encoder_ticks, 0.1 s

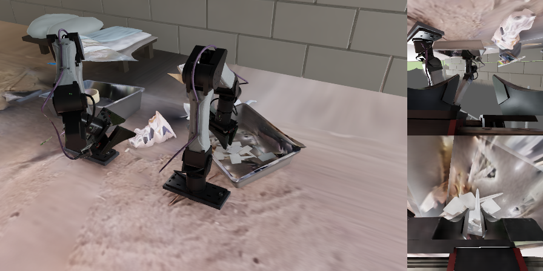R joints 5 97 55 -47 -8 -73, 267 -213 51, 0 14 -99, 98 -19 -3, 28. L joints -136 77 49 -82 -44 68, 2 35 197, 65 -34 -68, 51 86 6, 87. Camera -699 -635 790, 73 39 -56, 47 -88 -1
2110,3149,2669,1516,1956,1215,28,497,2920,2609,1114,1548,2824,87

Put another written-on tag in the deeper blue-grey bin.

2124,3148,2654,1556,1966,1235,29,497,2920,2609,1114,1548,2824,87
